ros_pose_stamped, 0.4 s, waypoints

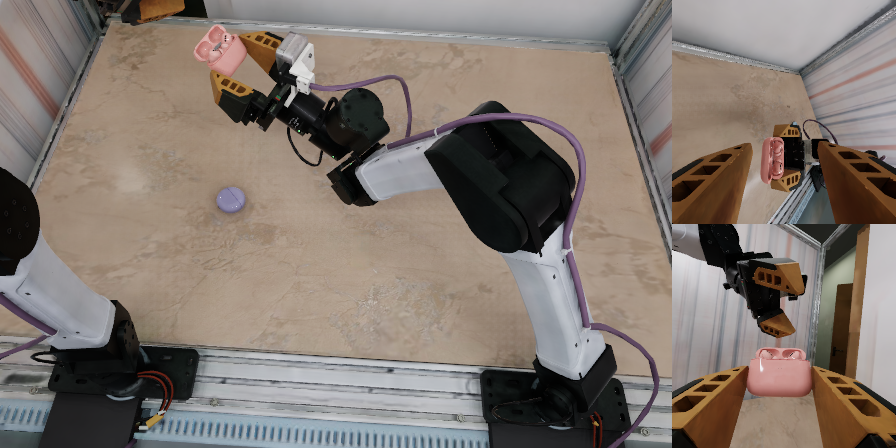R 357 169 273, 32 84 44, 92 -39 7, 60. L 384 216 350, 46 -73 -51, -30 -67 68, 59. Camera -125 8 716, 48 1 -87, 6 -100 2
right_pose: {position: {x: 0.3567, y: 0.1685, z: 0.2732}, orientation: {x: -0.422, y: -0.318, z: -0.718, w: 0.452}}
right_gripper: {position: 0.0605}
left_pose: {position: {x: 0.3836, y: 0.2158, z: 0.3495}, orientation: {x: 0.868, y: -0.041, z: 0.281, w: 0.407}}
left_gripper: {position: 0.0591}

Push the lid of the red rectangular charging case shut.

right_pose: {position: {x: 0.3620, y: 0.1635, z: 0.2750}, orientation: {x: -0.428, y: -0.308, z: -0.719, w: 0.454}}
right_gripper: {position: 0.0564}
left_pose: {position: {x: 0.3801, y: 0.2086, z: 0.3268}, orientation: {x: 0.871, y: -0.049, z: 0.239, w: 0.427}}
left_gripper: {position: 0.0602}
